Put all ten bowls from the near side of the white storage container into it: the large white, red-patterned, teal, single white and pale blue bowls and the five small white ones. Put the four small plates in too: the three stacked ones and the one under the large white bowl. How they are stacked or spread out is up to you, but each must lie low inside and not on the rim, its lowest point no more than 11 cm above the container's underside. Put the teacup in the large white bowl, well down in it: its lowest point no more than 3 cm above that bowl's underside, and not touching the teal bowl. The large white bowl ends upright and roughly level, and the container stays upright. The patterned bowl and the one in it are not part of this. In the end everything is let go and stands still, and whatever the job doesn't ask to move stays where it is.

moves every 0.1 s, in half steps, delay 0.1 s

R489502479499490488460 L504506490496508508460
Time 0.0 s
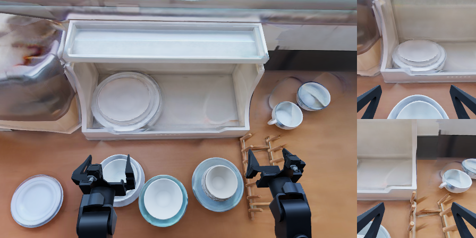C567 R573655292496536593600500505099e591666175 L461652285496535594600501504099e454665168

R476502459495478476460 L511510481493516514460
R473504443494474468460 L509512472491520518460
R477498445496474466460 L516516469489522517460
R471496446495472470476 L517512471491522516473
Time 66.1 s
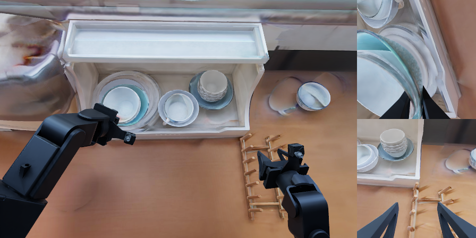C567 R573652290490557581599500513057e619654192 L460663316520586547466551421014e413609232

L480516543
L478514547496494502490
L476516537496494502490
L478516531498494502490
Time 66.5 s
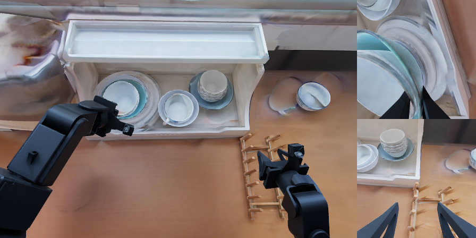C567 R573652290490557581599500513057e619654192 L458665323521586546465550421014e416606237

L481520519496494502490
L481520517496494502490
L483522515496496502490
L481522513496496502490
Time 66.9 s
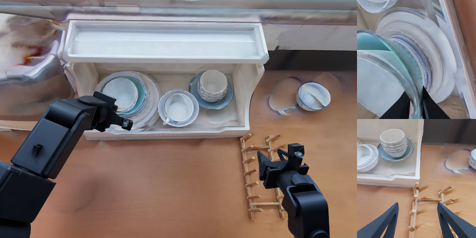C567 R573652290490557581599500513057e619654192 L457666326521586546466550421014e418604240

L481524511496494502490
L482524509496494504490
L484522505494494504490
L486520499494494504490
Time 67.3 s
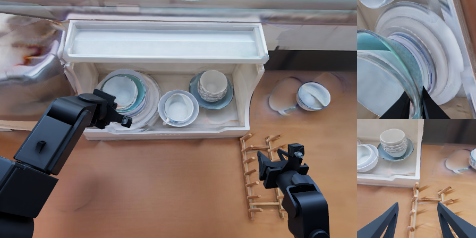C567 R573652290490557581599500513057e619654192 L456667329521586546466550421014e420604241

L486520497496496502516
L486520497496496502516
L484520495496496502514
L488520493494496502500
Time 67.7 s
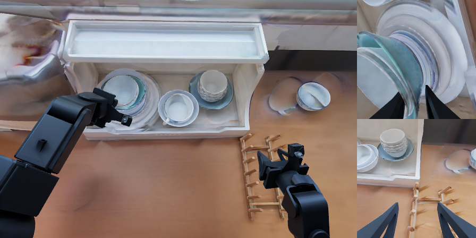C567 R573652290490557581599500513057e619654192 L456667330521586547466551421028e420604242

L492518494
L496514496
L498508496
L498506496
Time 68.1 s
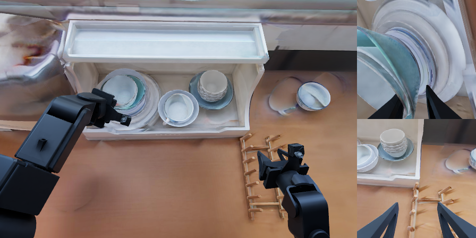C567 R573652290490557581599500513057e619654192 L455668330520587546467550420029e420604242

L498506496
L498504498
L498506498
L498504498
L500504498
hold
hold
L500504498
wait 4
L496482490504500500500
L493464482508500498500
L499448474510500491500
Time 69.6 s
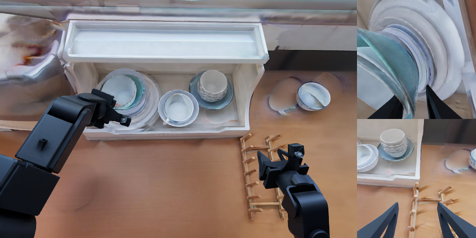C567 R573652290490557581599500513057e619654192 L454668328517587546466549420030e419604241

L493438476514496491500
L497438470517490489500
L502444460517486485500
L502454452517480485500
